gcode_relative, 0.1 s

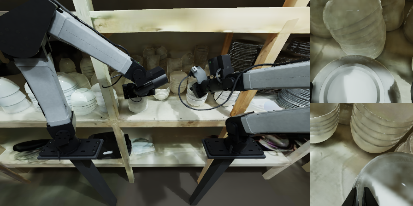R 266 -201 114, 74 33 -58, 54 -81 23, 7. L 262 75 109, 80 20 -56, 26 -97 2, 97. Camera -256 -4 427, 79 -1 -61, -1 -100 1

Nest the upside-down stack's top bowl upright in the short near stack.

T1 G91 G1 X0.3 Y-0.6 Z-3.4 A-0.3 B0.6 C-0.1 S0.0
T2 G91 G1 X0.2 Y0.1 Z-1.0 A0.0 B0.0 C0.0 S98.2
